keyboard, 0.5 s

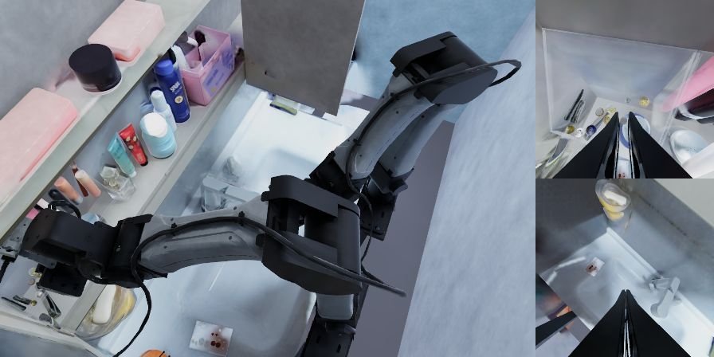R -33 754 305, -69 71 -8, -32 -20 93, 2. L -367 605 196, -82 56 12, 14 -1 99, 14. Camera 1133, 0 86 51, 100 0 0

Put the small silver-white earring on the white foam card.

R> x1 L> x11
